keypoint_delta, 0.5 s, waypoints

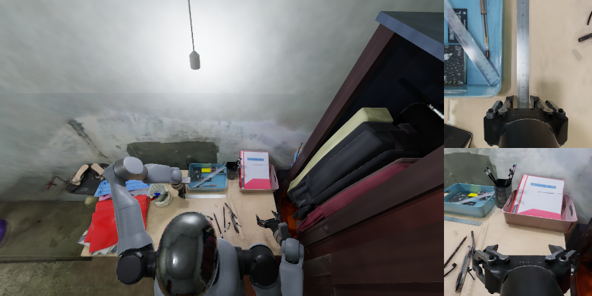R 280 1097 355, -21 59 78, 97 2 25, 102. L -249 1225 516, 9 100 0, 2 0 -100, 35. Camera 1238, 1 79 62, 100 -2 0

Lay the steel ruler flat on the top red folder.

L500500501500500535501500464
